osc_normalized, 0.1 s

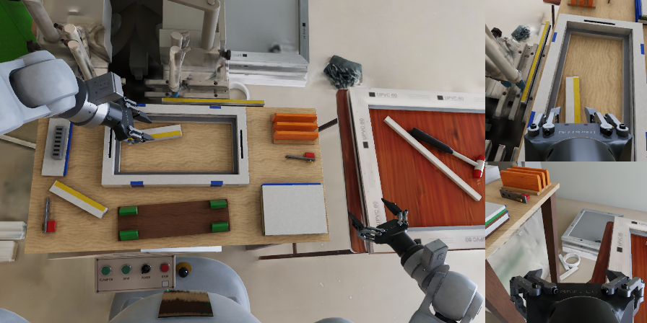R 298 -466 158, 75 29 -60, 36 -93 0, 102. L 446 93 241, 11 -49 -86, -98 -22 0, 41. Camera 142 9 1068, 27 -15 -95, 0 -99 16

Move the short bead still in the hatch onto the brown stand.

[0.000, 0.000, 0.000, 0.000, 0.000, 0.000, -1.00, 0.001, -0.003, -0.015, 0.000, 0.000, 0.000, 0.17]
